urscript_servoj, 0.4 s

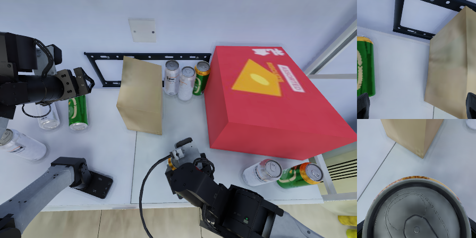R joints 78 71 54 -33 21 24, 129 5 182, 47 52 -71, 73 -68 -1, 66. L joints 16 50 64 -65 5 -19, 220 357 255, 63 8 -77, 45 -85 28, 92. Camera 7 0 693, 44 9 -89, 32 -95 6
servoj([1.3641, 1.2309, 0.9495, -0.5821, 0.3638, 0.4150]) # right
rq_move(82) # right
servoj([0.2707, 0.8664, 1.1237, -1.1394, 0.0871, -0.3371]) # left
rq_move(17) # left

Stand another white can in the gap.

rq_move(189) # right
servoj([0.6553, 0.7823, 1.0961, -1.2521, 0.2600, -0.0723]) # left
